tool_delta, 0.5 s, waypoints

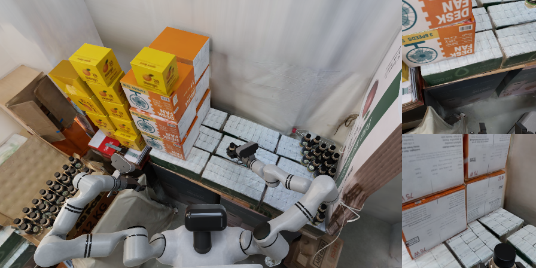R 138 1113 614, -40 57 72, 87 0 49, 45. L -299 1034 400, 28 90 34, 78 -1 -63, 46. Camera 1303, -2 84 54, 100 2 0

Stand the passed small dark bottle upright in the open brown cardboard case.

R503364495558501460455 L601567543475502551501
